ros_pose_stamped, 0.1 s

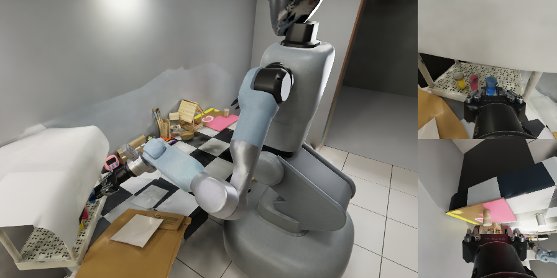R 455 -400 76, 42 76 -49, -87 49 0, 56. L 463 595 74, 50 71 -50, 82 -57 1, 27. Camera -272 865 731, 50 -68 -53, -81 -59 0
right_pose: {position: {x: 0.4550, y: -0.3997, z: 0.0760}, orientation: {x: -0.438, y: 0.744, z: 0.255, w: 0.435}}
right_gripper: {position: 0.0560}
left_pose: {position: {x: 0.4633, y: 0.5952, z: 0.0745}, orientation: {x: -0.768, y: -0.402, z: -0.444, w: 0.228}}
left_gripper: {position: 0.0269}

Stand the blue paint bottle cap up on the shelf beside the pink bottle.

right_pose: {position: {x: 0.4648, y: -0.4057, z: 0.0597}, orientation: {x: -0.433, y: 0.750, z: 0.251, w: 0.433}}
right_gripper: {position: 0.0559}
left_pose: {position: {x: 0.4690, y: 0.6071, z: 0.0692}, orientation: {x: -0.766, y: -0.406, z: -0.439, w: 0.236}}
left_gripper: {position: 0.0140}
